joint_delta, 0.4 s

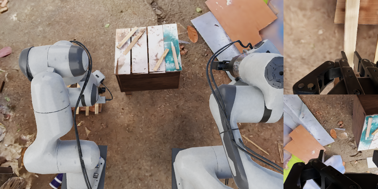R joints 6 -66 -15 -160 -16 124 1, 345 -320 639, 48 -1 -88, 1 100 0, 88. L joints 5 50 -2 -141 -1 196 1, 406 279 68, 7 0 -100, -5 100 -1, 18. Camera -37 -22 1402, 32 2 -95, 4 -100 -1

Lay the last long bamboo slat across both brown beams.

R500500500500500500500499 L493515504505499527503482
